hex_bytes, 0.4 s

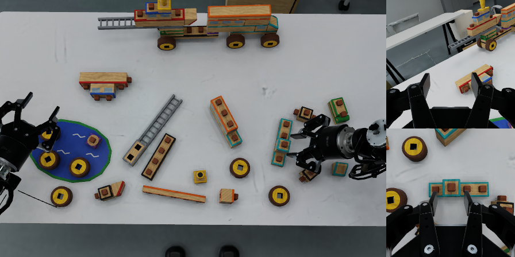R 250 939 207, -47 87 13, 27 0 96, 46. L -342 840 285, 35 25 90, 86 29 -42, 63. Camera 1005, 0 97 26, 100 0 0

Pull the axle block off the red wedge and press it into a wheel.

82C75562782F6A969177B7369D26B95DB71F86F6D3
